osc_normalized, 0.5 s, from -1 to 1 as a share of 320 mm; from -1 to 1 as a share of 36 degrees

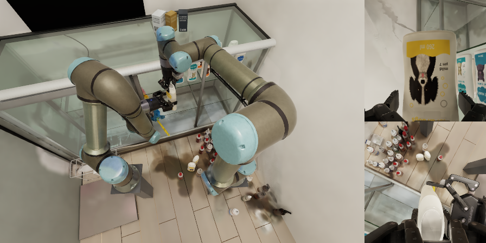R 419 31 976, -1 0 -100, -64 77 0, 38. L 425 21 890, 49 -85 -20, 87 50 0, 88. Camera -197 1 1631, 52 -3 -86, -5 -100 1

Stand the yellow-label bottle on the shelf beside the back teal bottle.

[0.000, 0.000, 0.000, 0.000, 0.000, 0.000, 1.00, -0.001, 0.001, 0.001, -0.005, 0.004, 0.000, -0.04]
